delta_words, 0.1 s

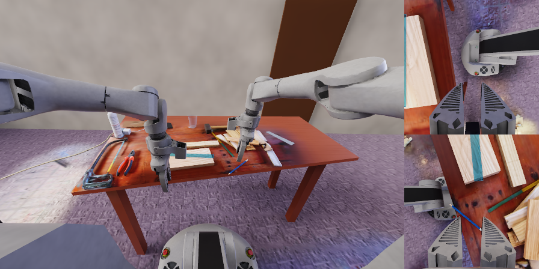R 192 496 623, -11 99 1, 17 1 99, 62. L -152 504 440, 0 100 0, 3 0 -100, 54. Base. Camera 561, 0 51 86, 100 1 0

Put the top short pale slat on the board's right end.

R right 0 tipaway 0 open 1 L right 0 tipaway 0 open 1 B510499498
